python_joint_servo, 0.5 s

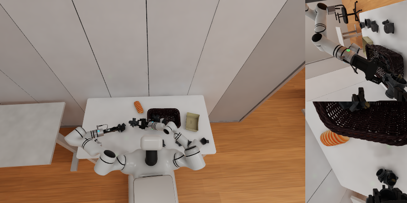R joints 25 118 -118 -95 38 48 130, 371 80 159, 42 68 -60, -88 14 -46, 35. L joints -47 -64 40 -55 120 99 87, 299 210 251, 29 -93 -21, 19 27 -94, 61. Camera -190 -2 1444, 51 -3 -86, -5 -100 0
right.servo_j([0.434, 2.051, -2.057, -1.656, 0.656, 0.842, 2.273])
right.gripper.move(0.035)
left.servo_j([-0.825, -1.122, 0.699, -0.956, 2.087, 1.732, 1.512])
left.gripper.move(0.061)

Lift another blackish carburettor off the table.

right.servo_j([0.358, 1.792, -2.001, -1.697, 1.176, 0.787, 2.171])
right.gripper.move(0.000)
left.servo_j([-0.887, -1.180, 0.603, -1.080, 2.087, 1.544, 1.557])
left.gripper.move(0.062)
